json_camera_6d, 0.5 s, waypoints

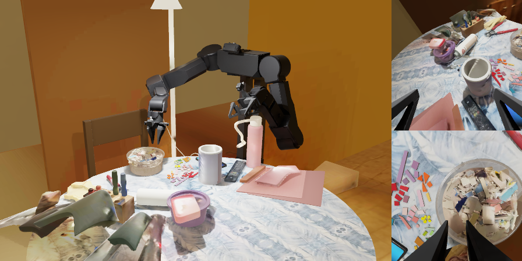R -186 52 1819, -6 100 5, -97 -7 21, 24. L 187 -68 1726, -62 60 -51, -61 5 79, 99. Camera 811, 0 -94 -34
{"right": {"position": [-0.186, 0.052, 1.819], "rotation": [-0.215, 0.036, -0.976, -0.974, -0.073, 0.212], "gripper": 0.024}, "left": {"position": [0.187, -0.068, 1.726], "rotation": [-0.501, -0.796, -0.338, -0.608, 0.046, 0.793], "gripper": 0.099}}

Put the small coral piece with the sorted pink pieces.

{"right": {"position": [-0.197, 0.071, 1.827], "rotation": [-0.451, 0.017, -0.892, -0.881, -0.171, 0.442], "gripper": 0.029}, "left": {"position": [0.187, -0.068, 1.726], "rotation": [-0.501, -0.796, -0.339, -0.608, 0.046, 0.793], "gripper": 0.099}}
